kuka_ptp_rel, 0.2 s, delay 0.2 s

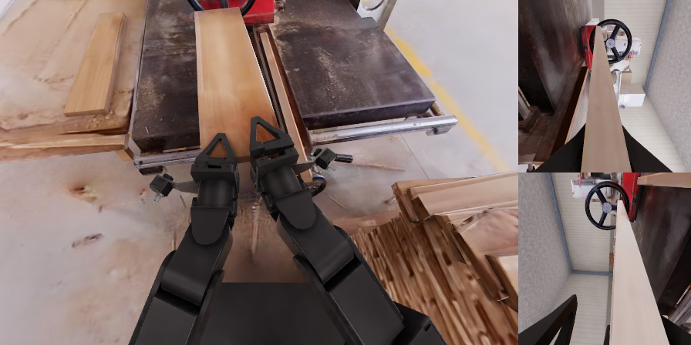R joints 4 1 37 -117 -87 -19 -15, 486 29 160, 93 35 7, 7 1 -100, 56. L joints -14 0 -23 123 83 19 21, 476 94 144, 100 0 2, -2 -1 100, 21. Torso joints 52. Base. Camera 218 25 481, 50 0 -87, 0 -100 0

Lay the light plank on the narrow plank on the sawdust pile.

R: PTP_REL {A1 -0.08, A2 -0.18, A3 0.05, A4 -0.24, A5 0.10, A6 -0.17, A7 -0.03}
R: GRIP(54.6)
L: PTP_REL {A1 0.01, A2 0.07, A3 0.10, A4 -0.06, A5 -0.04, A6 0.19, A7 -0.14}
L: GRIP(0.0)
